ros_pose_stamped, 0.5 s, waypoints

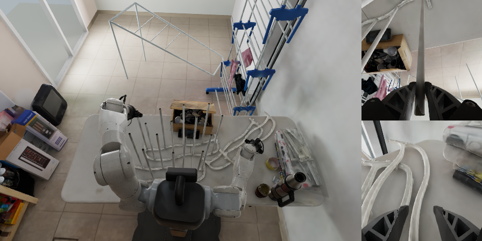R 518 -553 75, 62 -56 -55, -67 -74 0, 36. L 451 278 485, 57 -13 -81, 22 97 0, 11. Camera -193 -2 1379, 56 2 -83, 6 -100 1
right_pose: {position: {x: 0.5176, y: -0.5529, z: 0.0754}, orientation: {x: 0.822, y: -0.315, z: 0.443, w: 0.171}}
right_gripper: {position: 0.0360}
left_pose: {position: {x: 0.4512, y: 0.2779, z: 0.4853}, orientation: {x: 0.106, y: 0.946, z: -0.036, w: 0.304}}
left_gripper: {position: 0.0114}

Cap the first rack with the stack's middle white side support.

right_pose: {position: {x: 0.5176, y: -0.5529, z: 0.0752}, orientation: {x: 0.821, y: -0.316, z: 0.443, w: 0.172}}
right_gripper: {position: 0.0359}
left_pose: {position: {x: 0.4502, y: 0.2774, z: 0.4840}, orientation: {x: 0.107, y: 0.946, z: -0.033, w: 0.304}}
left_gripper: {position: 0.0218}
